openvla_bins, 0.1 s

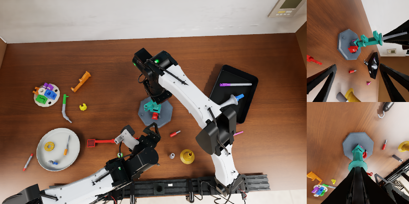R 13 -18 795, -1 36 93, 54 79 -30, 14. L -19 120 794, 26 -57 78, 48 -62 -62, 94. Camera 903, 0 -37 -93

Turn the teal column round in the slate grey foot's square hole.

128 128 128 128 128 128 0 128 128 128 128 128 128 255
